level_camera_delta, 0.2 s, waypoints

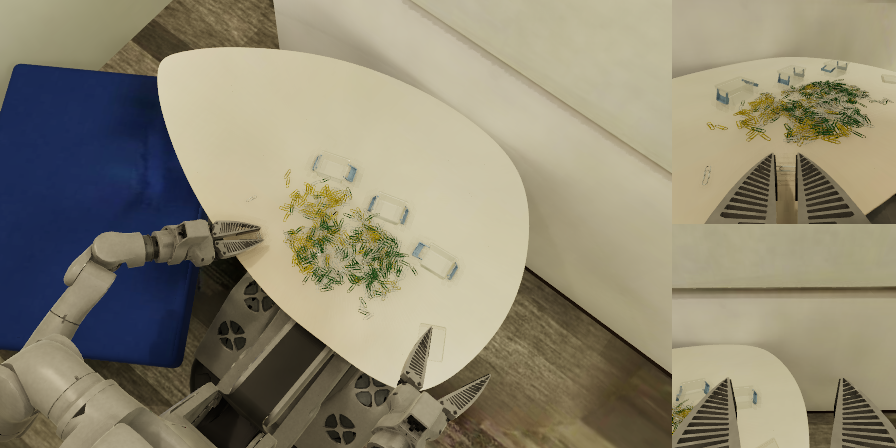R 220 1098 80, 60 39 70, 76 -1 -64, 119. L -190 1349 377, 84 49 25, 28 0 -96, 23. Camera 1383, 0 96 29, 100 0 0

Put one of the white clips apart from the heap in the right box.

L500498498500501499500
